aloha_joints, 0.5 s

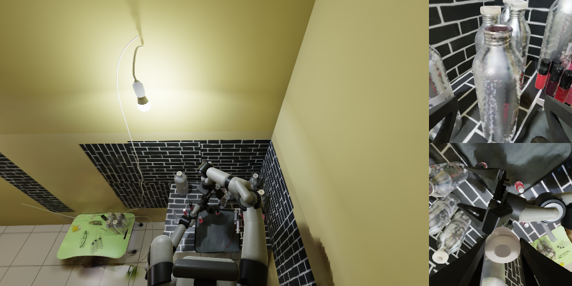R joints -95 4 -85 -66 -89 -73 12, 426 37 321, -1 1 -100, -81 58 1, 33. L joints 11 21 -18 -105 6 -1 -35, 485 -16 139, 57 -81 -14, -82 -57 0, 86. Camera -97 -24 1279, 70 3 -72, 5 -100 1
[0.200, 0.373, -0.322, -1.829, 0.108, -0.010, -0.606, 0.95, -1.657, 0.062, -1.488, -1.150, -1.551, -1.268, 0.204, 0.37]

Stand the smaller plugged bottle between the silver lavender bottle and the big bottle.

[0.153, 0.289, -0.342, -1.726, 0.061, -0.016, -0.604, 0.96, -1.657, 0.063, -1.489, -1.150, -1.551, -1.268, 0.204, 0.30]
